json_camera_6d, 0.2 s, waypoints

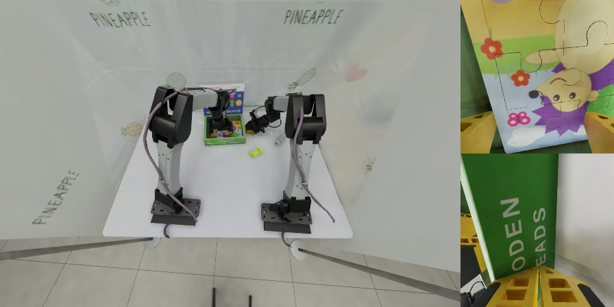R 89 -126 758, -75 37 54, 65 36 67, 0. L -44 -111 748, 13 49 86, 99 -8 -10, 70. Camera 624, -1 -49 -87
{"right": {"position": [0.089, -0.126, 0.758], "rotation": [-0.052, -0.860, 0.508, 0.654, 0.355, 0.668], "gripper": 0.000}, "left": {"position": [-0.044, -0.111, 0.748], "rotation": [-0.021, -0.866, 0.499, 0.992, -0.082, -0.100], "gripper": 0.070}}

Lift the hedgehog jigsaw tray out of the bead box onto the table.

{"right": {"position": [0.081, -0.125, 0.755], "rotation": [-0.058, -0.859, 0.509, 0.647, 0.355, 0.675], "gripper": 0.000}, "left": {"position": [-0.024, -0.119, 0.721], "rotation": [0.094, -0.930, 0.355, 0.972, 0.008, -0.234], "gripper": 0.070}}
